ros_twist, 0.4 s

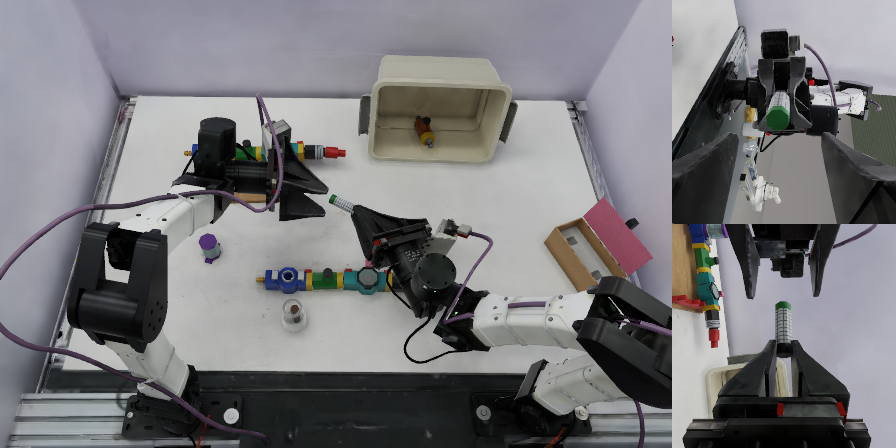R 281 -5 231, 93 36 1, 4 -13 99, 15. L 308 67 239, 1 -99 -12, 4 -12 99, 60. Camera -184 49 954, 52 -1 -85, -1 -100 1

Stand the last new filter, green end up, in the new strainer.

right_twist: {linear: {x: 0.000, y: 0.000, z: 0.000}, angular: {x: 0.00, y: 0.00, z: 0.00}}
right_gripper: {position: 0.000}
left_twist: {linear: {x: 0.000, y: -0.023, z: -0.003}, angular: {x: 0.00, y: 0.00, z: 0.00}}
left_gripper: {position: 0.060}
